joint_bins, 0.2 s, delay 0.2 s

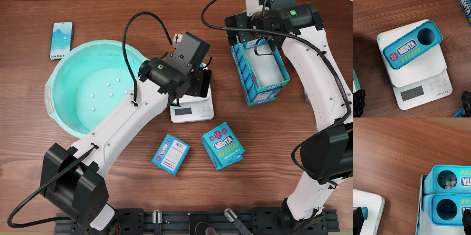R joints 14 111 108 -52 -3 -4, 489 -127 230, 55 18 -82, 31 -95 0, 88. L joints -36 100 85 -48 -9 -20, 362 29 183, 45 -14 -88, -24 -97 3, 86. Camera 25 43 903, 30 1 -95, -1 -100 -2

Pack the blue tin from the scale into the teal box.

142 126 121 132 136 138 255 126 101 96 139 128 132 255
